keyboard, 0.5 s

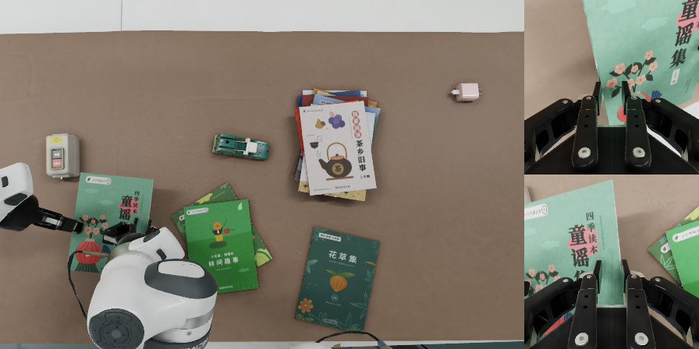R -267 762 -30, -24 90 37, 93 32 -18, 26. L -420 755 -31, 31 92 -25, 91 -36 -21, 26. Camera 861, 0 99 11, 100 0 0

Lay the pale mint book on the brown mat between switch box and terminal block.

R> d19 f1 w63 i1 q5 L> d22 f1 w57 q4
